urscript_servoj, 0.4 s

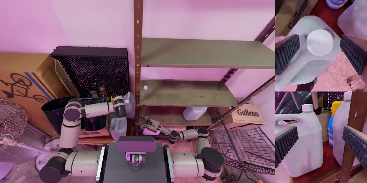R joints 152 -65 -7 122 -21 -35 -94, 333 -15 257, 42 90 -13, 90 -43 -7, 66. L joints -52 103 23 -75 -138 83 -113, 365 155 277, 16 13 -98, 65 -76 0, 60. Camera -69 10 1147, 62 -2 -78, 1 -100 3
servoj([2.6521, -1.1280, -0.1278, 2.1368, -0.3728, -0.6058, -1.6332]) # right
rq_move(34) # right
servoj([-0.9081, 1.7982, 0.3995, -1.3114, -2.4124, 1.4539, -1.9684]) # left
rq_move(52) # left

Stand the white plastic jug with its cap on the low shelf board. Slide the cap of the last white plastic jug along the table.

servoj([2.6852, -1.4752, -0.1104, 2.0126, -0.2428, -0.8680, -1.7455]) # right
rq_move(33) # right
servoj([-0.9267, 1.8143, 0.3430, -1.2006, -2.4175, 1.5656, -1.9193]) # left
rq_move(53) # left
